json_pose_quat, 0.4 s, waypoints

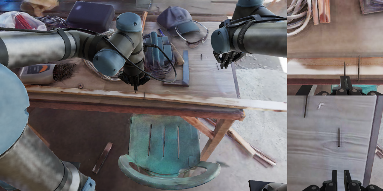R 546 -250 73, 0 1 -100, 12 -99 -1, 14. L 384 124 90, 0 0 -100, 1 -100 0, 2. Camera -108 0 759, 56 11 -82, 11 -99 -5
{"right": {"position": [0.546, -0.250, 0.073], "rotation": [0.003, -0.998, -0.060, 0.000], "gripper": 0.014}, "left": {"position": [0.384, 0.124, 0.090], "rotation": [0.002, -1.000, -0.003, 0.000], "gripper": 0.002}}

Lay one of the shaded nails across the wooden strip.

{"right": {"position": [0.568, -0.247, 0.064], "rotation": [0.003, -0.998, -0.056, 0.000], "gripper": 0.044}, "left": {"position": [0.383, 0.124, 0.079], "rotation": [0.002, -1.000, -0.003, 0.001], "gripper": 0.000}}
